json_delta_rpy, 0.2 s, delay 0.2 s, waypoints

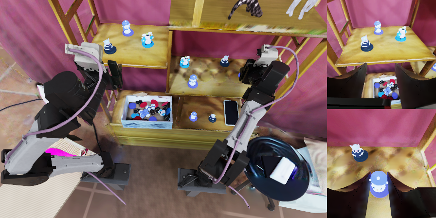R 387 -361 358, 99 5 -16, 5 -100 -1, 31. L 210 147 505, 99 -8 8, -8 -100 -1, 58. Camera -196 -47 900, 54 3 -84, 8 -100 1

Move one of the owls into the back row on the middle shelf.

{"right": {"position": {"x": 6.5, "y": -11.2, "z": -2.9}, "rotation": {"roll": -0.6, "pitch": -0.4, "yaw": 2.6}, "grip": 0.16}, "left": {"position": {"x": 0.1, "y": -0.3, "z": 0.0}, "rotation": {"roll": -0.2, "pitch": 0.4, "yaw": 0.2}}}
